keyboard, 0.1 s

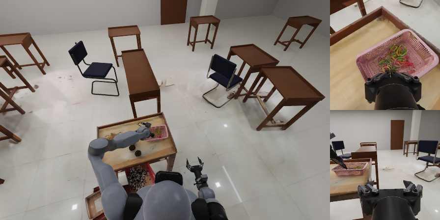R 236 1113 473, -12 27 96, 99 0 13, 90. L -105 1200 737, 19 87 46, 93 -1 -37, 3. Camera 1427, 1 75 66, 100 -1 0

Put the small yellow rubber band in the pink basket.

L> d1 f1 s1 x3
